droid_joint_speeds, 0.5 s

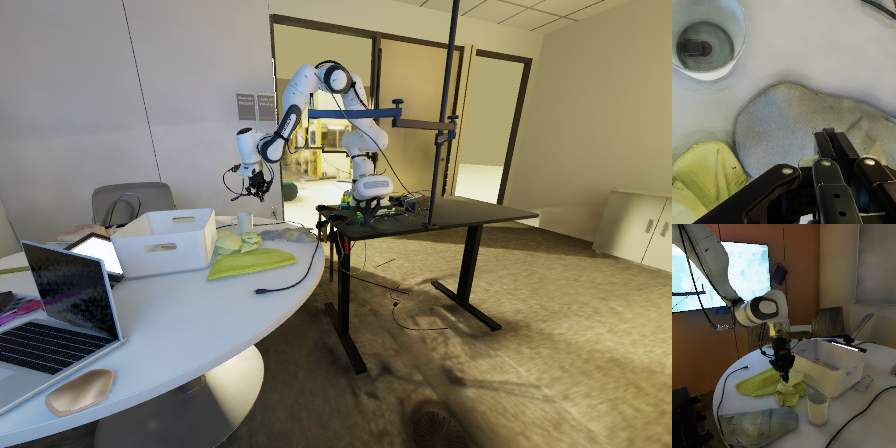R joints 36 27 -36 -124 -5 139 -99, 529 -61 200, -13 -33 -93, -95 -22 21, 8. Camera 519 1218 445, -28 -91 -30, -96 29 0

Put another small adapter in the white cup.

[-0.71, 0.18, 0.37, 0.36, 0.59, 0.09, -0.44, 1.00]
